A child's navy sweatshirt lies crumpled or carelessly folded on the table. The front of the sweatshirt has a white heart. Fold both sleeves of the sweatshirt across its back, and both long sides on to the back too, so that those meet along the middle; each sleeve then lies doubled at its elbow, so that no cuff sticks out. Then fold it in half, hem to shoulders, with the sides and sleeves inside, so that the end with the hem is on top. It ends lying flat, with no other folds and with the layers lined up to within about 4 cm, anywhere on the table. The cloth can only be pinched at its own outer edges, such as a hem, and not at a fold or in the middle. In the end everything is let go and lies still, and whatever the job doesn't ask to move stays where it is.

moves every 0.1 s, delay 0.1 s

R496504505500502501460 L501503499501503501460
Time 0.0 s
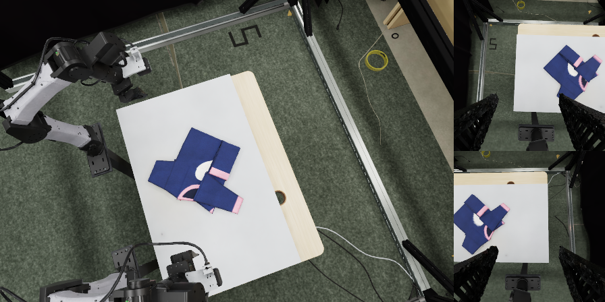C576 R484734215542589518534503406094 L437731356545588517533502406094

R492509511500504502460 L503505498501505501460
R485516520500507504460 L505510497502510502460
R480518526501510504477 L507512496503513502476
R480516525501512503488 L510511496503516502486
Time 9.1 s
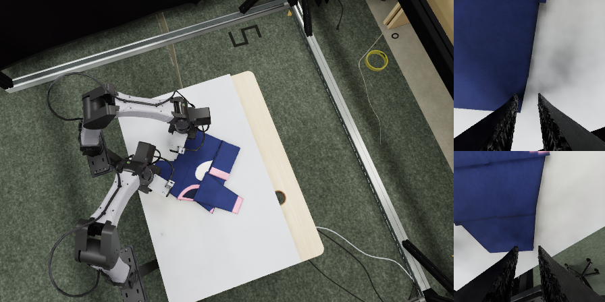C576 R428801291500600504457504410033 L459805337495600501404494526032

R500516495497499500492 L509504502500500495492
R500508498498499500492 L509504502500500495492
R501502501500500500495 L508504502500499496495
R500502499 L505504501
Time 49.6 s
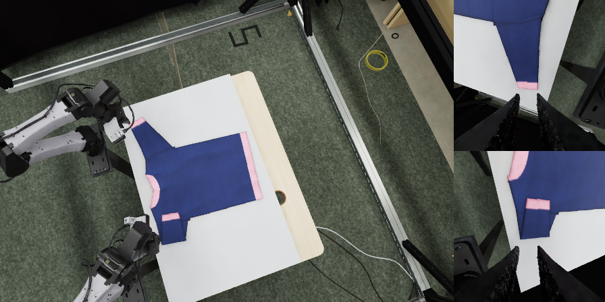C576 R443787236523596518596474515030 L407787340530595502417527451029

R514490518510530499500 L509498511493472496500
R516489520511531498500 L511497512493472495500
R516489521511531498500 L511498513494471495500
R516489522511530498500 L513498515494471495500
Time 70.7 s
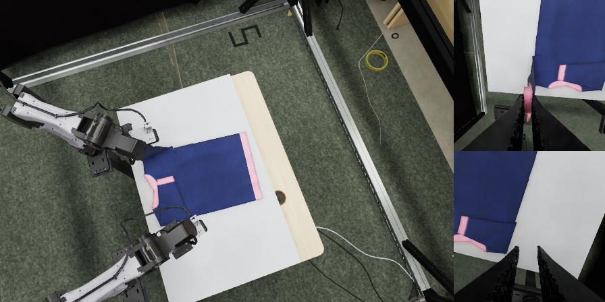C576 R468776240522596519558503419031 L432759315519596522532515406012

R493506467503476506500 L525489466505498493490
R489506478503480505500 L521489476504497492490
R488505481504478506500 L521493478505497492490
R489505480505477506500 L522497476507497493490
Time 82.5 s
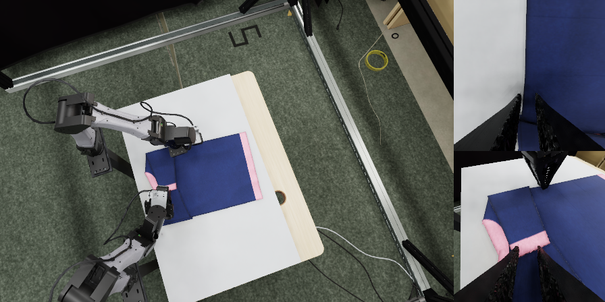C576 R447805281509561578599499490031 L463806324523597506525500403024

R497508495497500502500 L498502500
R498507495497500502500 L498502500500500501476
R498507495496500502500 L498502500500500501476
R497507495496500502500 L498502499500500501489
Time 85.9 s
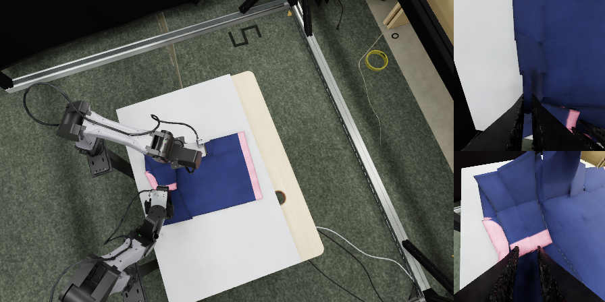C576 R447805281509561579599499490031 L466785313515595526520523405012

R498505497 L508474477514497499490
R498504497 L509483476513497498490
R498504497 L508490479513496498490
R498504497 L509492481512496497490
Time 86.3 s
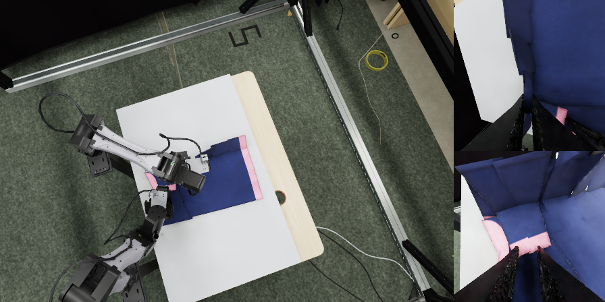C576 R447805281509561579599499490031 L468785303511592538518535408012

R498504497 L508496482509497497490
R498504497 L507495487507497496490
R498503497 L508493491505497495490
R498503497 L508492492504498494490
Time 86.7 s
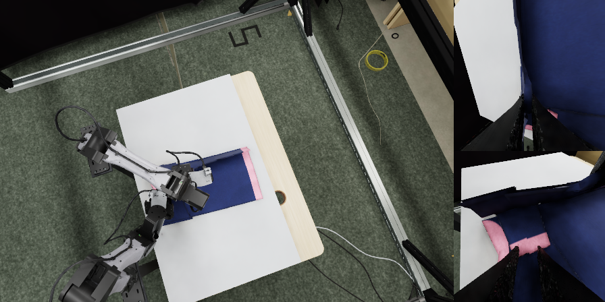C576 R447805281509561579599499490031 L470791297507589545518543412012

R498503497 L508491492504499494490
R498503497 L508488493503500494490
R498502497 L509488493502500494490
R498502497 L509489494502500494490
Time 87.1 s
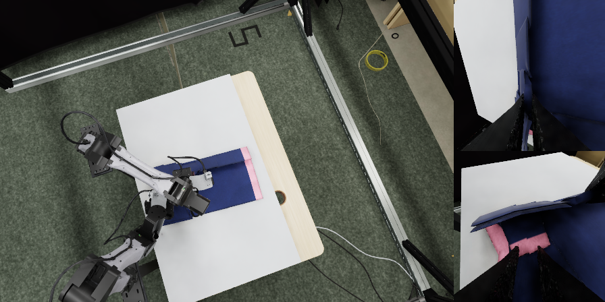C576 R447805281509561579599499490031 L470794295507588548519546413012

R498502497 L509490493501500495490
R498502497 L509492492501500495490
R498502497 L509492491500500495490
R498502497 L507491492499499495529
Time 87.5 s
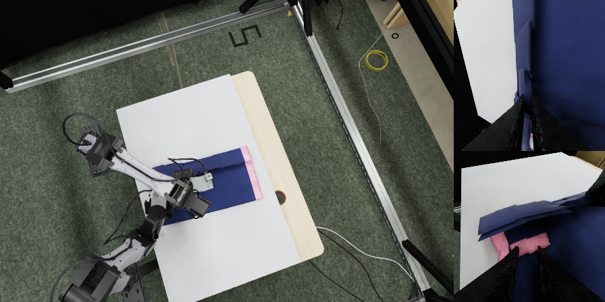C576 R447805281509561579599499490031 L471795294508587549519547414012

R498502497 L507491492498499496529
R498502497 L507490493498499496522
R498502497 L507488493498500496500
R498502497 L508486493498500495500
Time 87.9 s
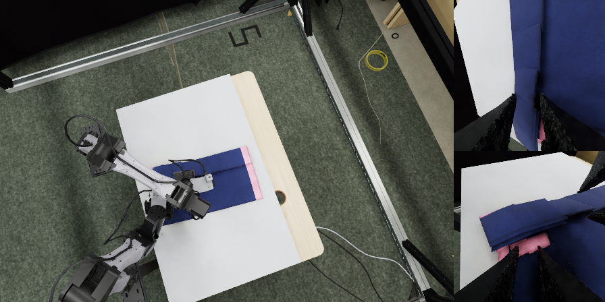C576 R447805281509561579599499490031 L470796294507586550519548415039

R498502497 L508485493498500495500
R498502497 L506487494498500495500
R498502497 L502490496
R498502497 L500493499
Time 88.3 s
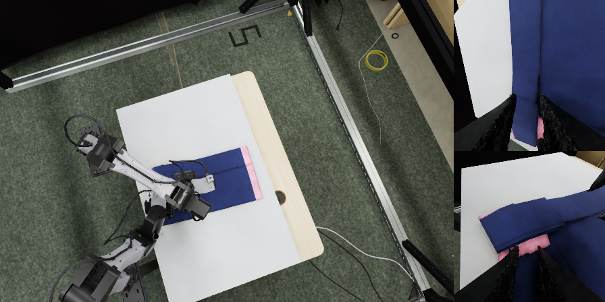C576 R447805281509561579599499490031 L472794293510587549521546414039

R498502497 L500493500
R498502497 L500493501
R498502497 L500493501
R498502497 L500493501
R498502497 L500494501
R498502497 L500494501
R498502497 L500495501
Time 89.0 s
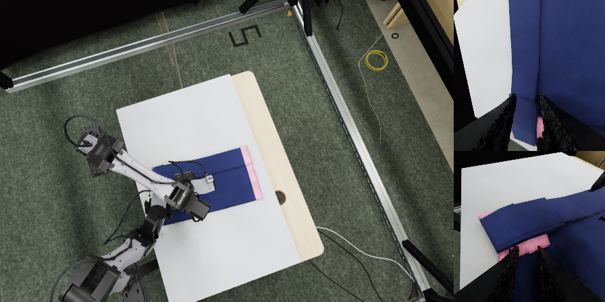C576 R447805281509561579599499490031 L472794292511587549521546414039

R498502497 L500497501
R498502497
R498502497
R498502497
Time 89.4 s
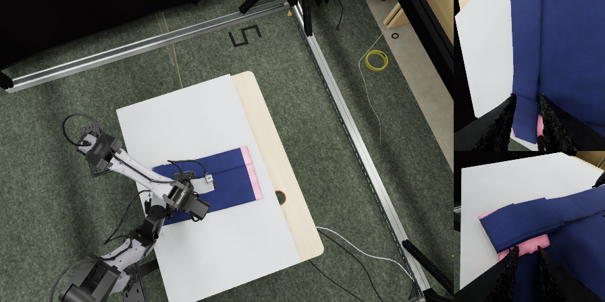C576 R447805281509561579599499490031 L472793292511587548521545413039

R498497497
R498492497
R498479496 L501495505
R500466498 L502488508
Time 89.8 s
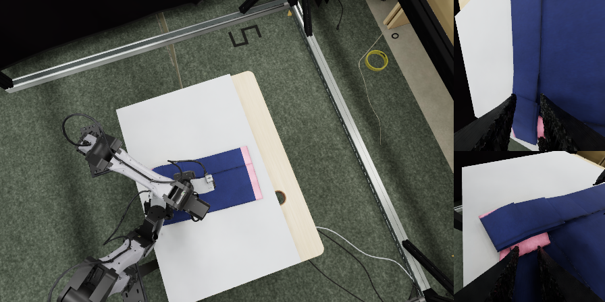C576 R446805279508563577599500489031 L472793292511587548521545413039

R501456492501500499500 L501481512498504499487
R505447489504501497500 L501474514496507497487
R512445490507504496500 L495479513493513495492
R518447492507508496500 L492491508491517494500
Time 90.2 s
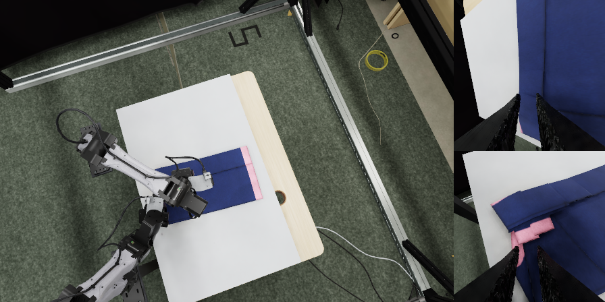C576 R442802270505572569599505487031 L471786295514587547519544412027

R524456500505512498500 L491504500489522493500
R529461506504516499500 L496510492486524491500
R536462512503521499500 L499510488484525490500
R541462515504524499500 L502507486483525488500
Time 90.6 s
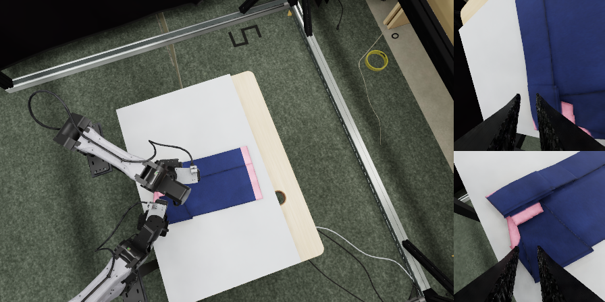C576 R443800262508579560596509475031 L462784299524590537504538407027

R543462517504526498500 L504505485482525487500
R544462517504526497500 L504505484482526487500
R545462517504527497500 L503504483482526487500
R546463517504527497500 L503502482482527487500
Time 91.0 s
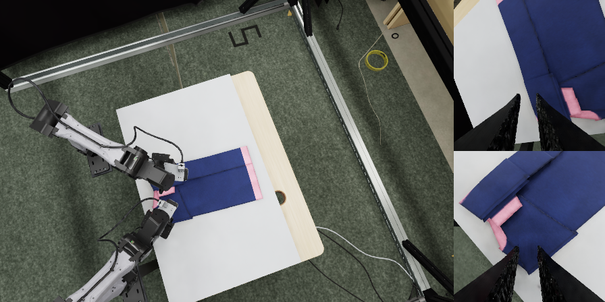C576 R448800259514587546588511453031 L455785299537591519486526404027

R546464517504527497500 L502501481482527486500
R546465516504528497500 L502499480482528486500
R546466516503528497500 L501498480482528485500
R546467515503528496500 L501496479482529485500
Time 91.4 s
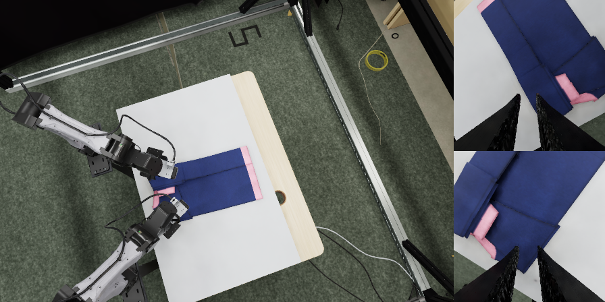C576 R454799257518593531573509432031 L449787299545589499468515407027

R546468515502527496500 L499495479482529485500
R545470514502527496500 L498493479481530484500
R545471514502527497500 L497492479481530484500
R544473513501527497500 L496491479481531483500
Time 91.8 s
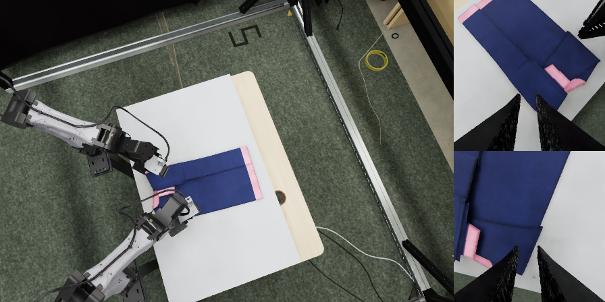C576 R461797255518597515554503416031 L444788298548585478450505413027

R543480513502525496500 L495490478482532482500
R540486513503521494500 L494489478483531482500
R534487514505516493500 L497488479486526484500
R532487517507511491500 L502491477487522485500
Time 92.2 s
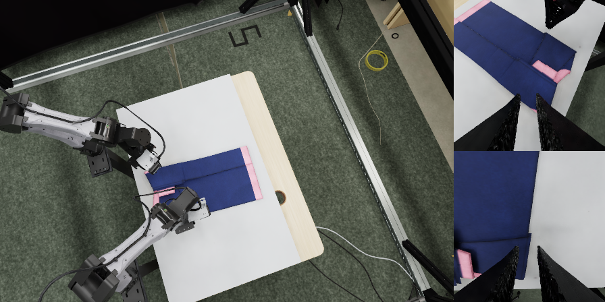C576 R466798254514599502535497406031 L439788297547577457434498425027

R532485521510507489500 L505495477488519486500
R533486523511505488500 L506499479489517487500
R532484524511504488500 L507499483491513489500
R532483525512504487500 L509497485493510489500
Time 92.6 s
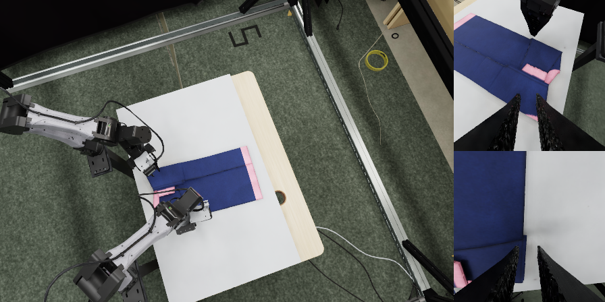C576 R466801252512599498531494405031 L437789293544571446424497435027

R532481526512503487500 L511497486494508490500
R532480526513503487500 L511500485494507491500
R532480526512503487500 L510502485494507492500
R532480526512503487500 L508500485494507493500
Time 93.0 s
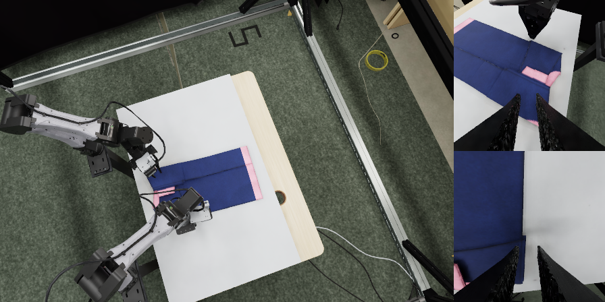C576 R466801252511599497530494405031 L439790292545569444423499436027

R530480525512502487500 L508497487494506493500
R524484521510501489500 L507495489494506493500
R516489515507501492500 L506495489494505493500
R510491510505500495500 L505496489494505494500
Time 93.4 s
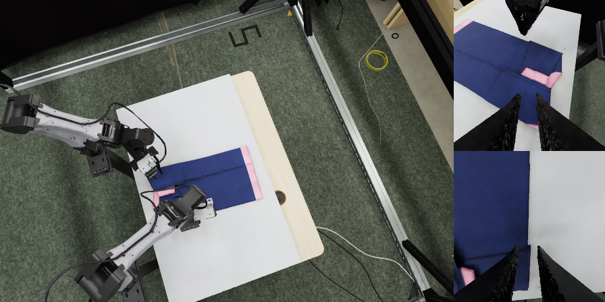C576 R471799256518598503528498404031 L439791291545569443422499437027

R507493507504500497500 L504496490494505494500
R503495504503500498500 L504495491495505495500
R501496502 L505493493496504494500
R499497501 L506493495498503494500
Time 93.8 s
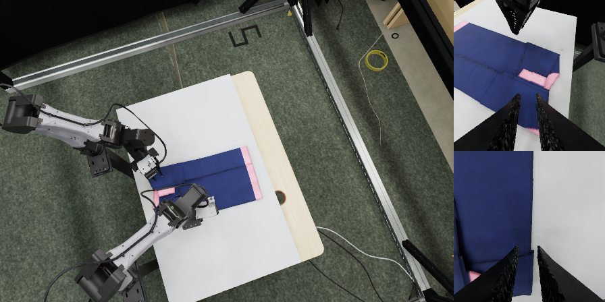C576 R474797259522597506527500404031 L439791290544566440421498439027

L505495497499502496500
R498501499 L502498499
R498502499
R498502499
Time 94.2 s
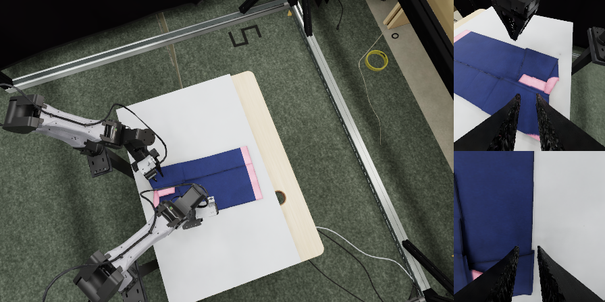C576 R474796259523597507527501404031 L440790289546563437419500441027

R498502499
R498502499
R498502499
R498502499
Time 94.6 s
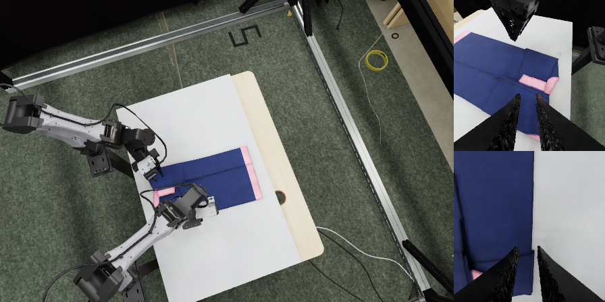C576 R474796259523597507527501404031 L440790289546563437419500441027

R498501499
R500507499 L500505501
R501513499 L500511501
R502520499 L500518501
R502525498 L500522501
R502526498 L502519501
R501526498498499502500 L504513501500499497500
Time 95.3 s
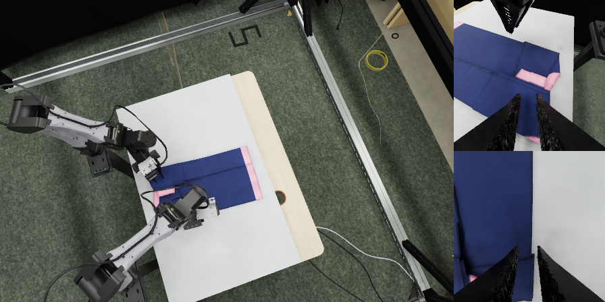C576 R475799259524597508526502403031 L439796289543565437419498441027

R500523499498498502500 L506509501500499496500
R499521499498498502500 L505508501500499496500
R499520499498498503500 L505508501500499497500
R498520498497498503500 L503508501
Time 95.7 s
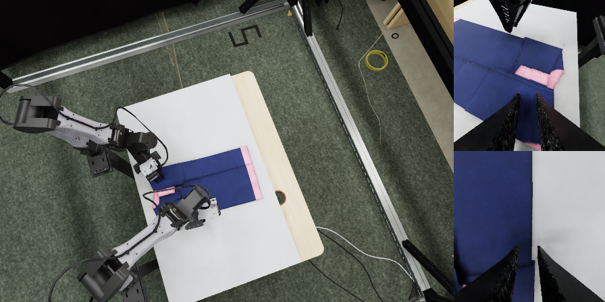C576 R476802259525596509525502403031 L439799288544564437419499441027

R497519497497498503500 L503507501
R496518497497498503500 L501508501
R496516496497498503500 L500508502
R496516496497498503500 L498507502
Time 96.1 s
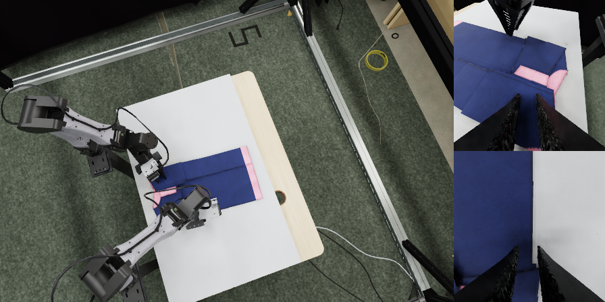C576 R477804259525596509525503403031 L441800288547562437419501441027

R495515496497498503500 L496507502
R495515496497498503500 L496507502501499503500
R495514496497498503494 L495507502501499503500
R495514496497498503494 L495507502501499503500
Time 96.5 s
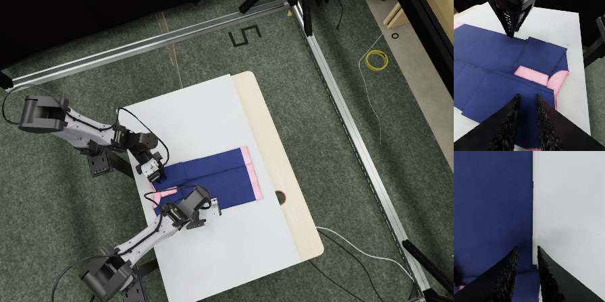C576 R477804259525596509525503403029 L441800288547562437419502441027

R496512497497498503500 L496507502501499503500
R497507498498499502500 L496507502501499503500
R499503499 L496507502501499503500
R499503499 L495506502501499503500
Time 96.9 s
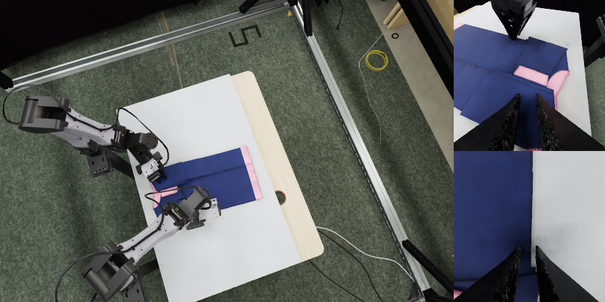C576 R476806259523597508527501404025 L442800288548561437419502441027

R499503499499500501475 L495506502501499503500
R499503499499500501475 L496506502501499503500
R498503498498500501490 L496506502501499503500
R498503498499500501490 L496505502501499503500
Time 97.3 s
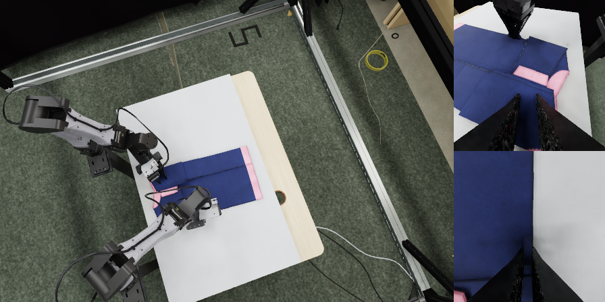C576 R476807259524597508527501404011 L441801288548561437419503441027

R498503499499500501490 L496505502501499503500
R498503499 L497505502501499503500
R498503499 L497504501
R498503499 L497504501
R498503499 L497504501
R498503499 L497504501
R498503499 L497503501
R498503499 L497503501
R498503499 L498503501
R498503499 L498503501
R498503499 L498503501
R498503499 L498503501
R498503499 L498503501
R498503499 L498503501
R498503499 L498503501
R498496499498500501490 L498503501
R498489499496500501490 L498503501
R497474501493500500490 L498503501
R499459503491500498490 L498503501
R500457502491501497490 L498503501
R498454504490501496490 L498503501
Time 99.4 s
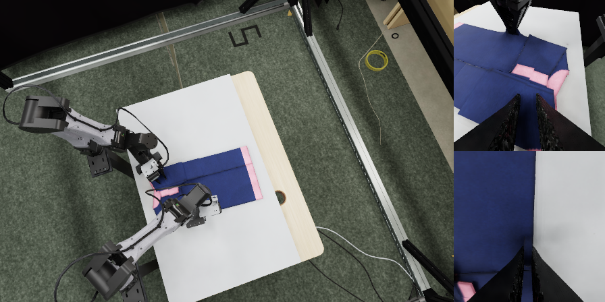C576 R477802260522597504528497404011 L441801288547561437419502441027

R495452503487502496490 L498503501
R495453504487503495490 L498503501
R494456509486503495490 L498503501
R491459510483504495490 L498503501
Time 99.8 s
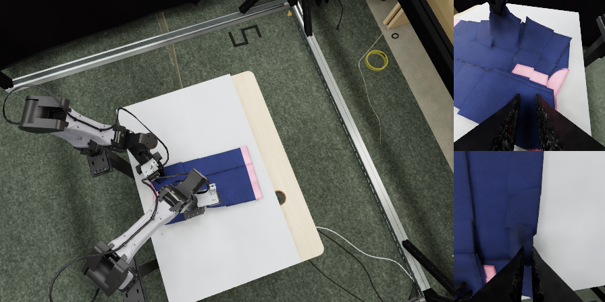C576 R476790265526597497530489405011 L441801288547561437419502441027

R491465509484504496490 L498503501
R489471514485504495490 L498503501
R488476516484504495490 L498503501
R490479514486504495490 L498503501
